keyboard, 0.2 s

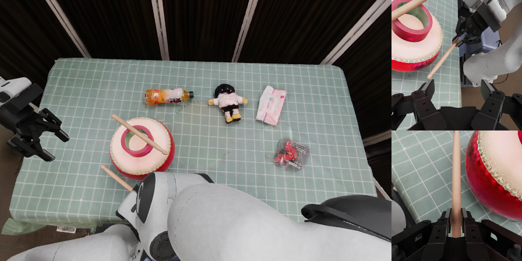R -175 778 40, -38 87 33, 57 -6 82, 15. L -378 589 166, 50 73 -47, -5 -52 -85, 70. Camera 874, 1 94 35, 100 -1 0

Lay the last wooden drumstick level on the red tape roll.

R> r5 x14 L> a8 r1 s3 k2 q2 l1 x1
